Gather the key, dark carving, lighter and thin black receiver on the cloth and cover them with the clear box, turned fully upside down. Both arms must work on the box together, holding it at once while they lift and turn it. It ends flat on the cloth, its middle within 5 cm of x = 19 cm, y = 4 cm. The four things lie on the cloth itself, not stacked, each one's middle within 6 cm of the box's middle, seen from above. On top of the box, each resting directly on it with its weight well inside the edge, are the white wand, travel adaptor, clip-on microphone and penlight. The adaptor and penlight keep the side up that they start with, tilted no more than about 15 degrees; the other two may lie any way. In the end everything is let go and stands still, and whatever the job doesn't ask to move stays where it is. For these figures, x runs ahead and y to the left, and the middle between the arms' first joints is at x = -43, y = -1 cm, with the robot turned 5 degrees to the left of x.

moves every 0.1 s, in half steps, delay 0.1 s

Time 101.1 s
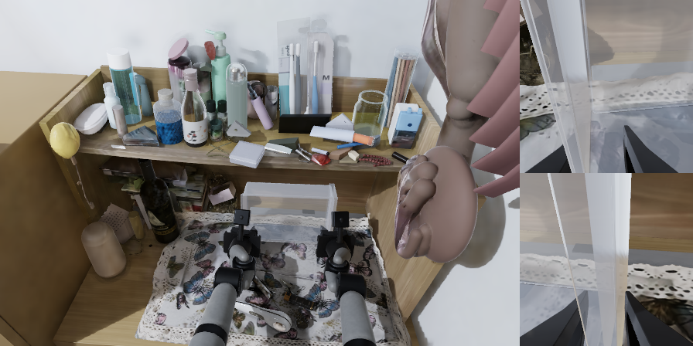C541 R552691408491531595600504508027e547645280 L495695409518534593598496483028e474643287

R465514495497494504500 L536494498500508496500
R465516495495494503500 L537492500501508497500
R466514496495494503500 L537490500501508497500
R466514496496494505500 L536494498500508496500
R465516495497494504500 L537492500500508496500
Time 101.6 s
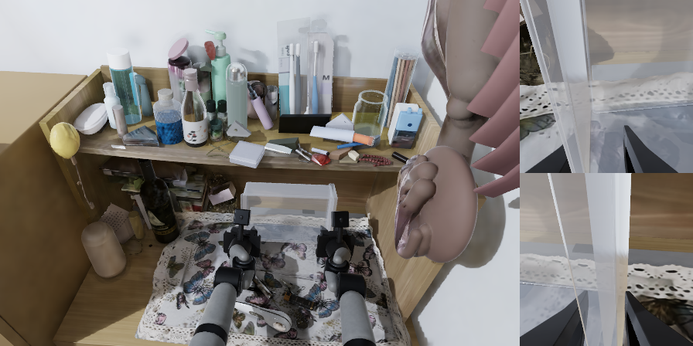C541 R552691408491531595600504508027e547645280 L495695409518534592598496483028e474643287

R465516495497494504500 L537490500501508497500
R465516495496494505500 L536492498501508497500
R465514495496494505500 L537492500501508497500
R465514495495492503500 L537492500501508497500
R483512494497492502513 L520492498500508496513
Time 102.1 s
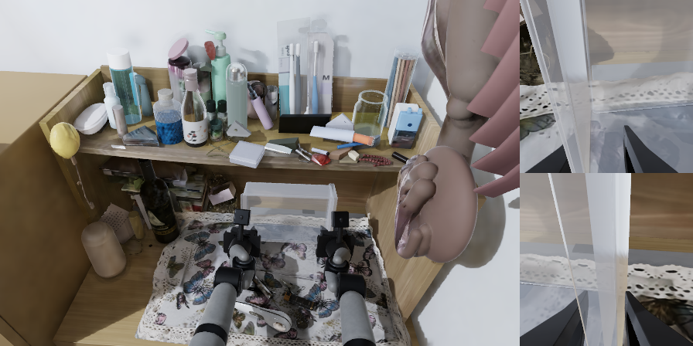C541 R552691408491531595600504508027e547646280 L495695409518534592598496483028e474643286

R500508491497494504513 L503490496500508496513
R514506476497496504508 L485484486501506497507
R522504462 L473494469
R519508441 L478512441
R503512425 L491520423
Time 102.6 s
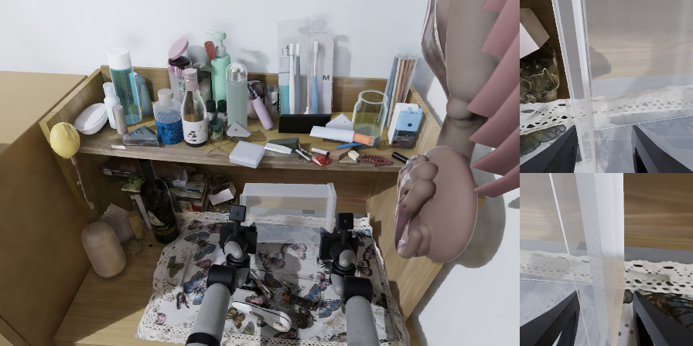C541 R554689402487531594599506511039e549651272 L493689405522531592597495478040e470650278

R497516442 L497518442
R499490445491500500500 L494486448494498501500
R501454440488500500500 L494452441489500501500
R520432459492498502461 L497454454495512503530
R544454475488496507461 L490494466493522508530
